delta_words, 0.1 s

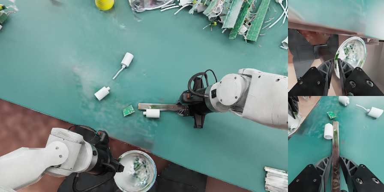R 116 851 166, -50 87 2, 3 0 100, 20. L -83 879 -16, 46 88 -14, 84 -48 -25, 9. Camera 866, 0 97 23, 100 0 0

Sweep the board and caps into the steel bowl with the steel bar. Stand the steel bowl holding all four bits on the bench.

R left 3 up 3 near 35 cw 5 close 20 L right 0 tipaway 0 close 9
